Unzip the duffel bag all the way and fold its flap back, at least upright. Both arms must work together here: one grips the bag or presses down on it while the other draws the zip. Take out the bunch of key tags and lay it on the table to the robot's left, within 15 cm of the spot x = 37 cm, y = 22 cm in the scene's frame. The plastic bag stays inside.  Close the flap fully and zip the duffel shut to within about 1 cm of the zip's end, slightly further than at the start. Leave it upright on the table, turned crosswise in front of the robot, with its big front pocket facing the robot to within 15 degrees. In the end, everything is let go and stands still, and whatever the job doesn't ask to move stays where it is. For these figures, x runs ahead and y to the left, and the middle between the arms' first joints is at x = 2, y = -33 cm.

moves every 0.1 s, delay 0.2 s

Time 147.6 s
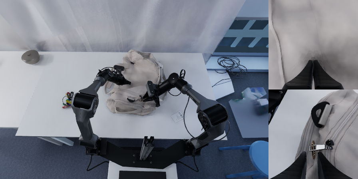C561 R517699346432572486480500598015 L488716389546584530583471453000

R500502501 L499511495497500501500
R501502501 L499510495497500501500
R501502501 L498511496497500502500
L498511496497500502500
L498511496497500501500
L498510496497500501500
L498510496497501502500
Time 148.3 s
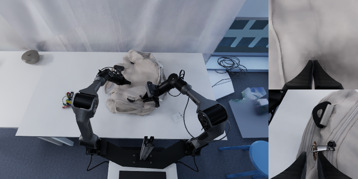C561 R517699346432572485479500598014 L488716389546584530583471453000

R499502501500500500494 L498511496497500502500
R497503501500500500494 L498511496497500501500
R497504500 L498510496497500501500
R496504499 L498511496497501502500
R497504500 L499511496497500502500
R498503500 L499511495497500501500
R499502501 L498510496497500501500
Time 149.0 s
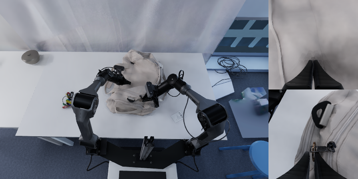C561 R516700346432572486479500598006 L488716389546584530583471453000

R499502501 L497510496497500502500
R499502501 L498511496497500502500
R499502501500501500494 L498511496497501501500
R499502501500501500494 L498510496497500501500
L498511496497500502500
L499511495497501502500
